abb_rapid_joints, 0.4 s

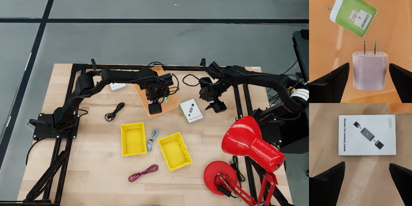R joints -43 81 44 -42 -20 -64, 131 -232 68, -13 37 -92, 93 38 1, 61. L joints 20 131 101 -55 1 8, 146 23 25, 2 -10 -100, -98 -19 0, 55. Camera -336 7 1023, 43 1 -90, 2 -100 0
T_ROB_R: MoveAbsJ [-42.7,81.2,44.1,-42.0,-20.1,-63.5], vmax, fine, tool0;
T_ROB_R: g_MoveTo 61.0;
T_ROB_L: MoveAbsJ [20.0,130.6,101.5,-54.9,0.9,7.7], vmax, fine, tool0;
T_ROB_L: g_MoveTo 55.0;

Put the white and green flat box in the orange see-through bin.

T_ROB_R: MoveAbsJ [-43.1,82.9,40.9,-37.1,-20.2,-65.4], vmax, fine, tool0;
T_ROB_R: g_MoveTo 61.8;
T_ROB_L: g_MoveTo 57.7;
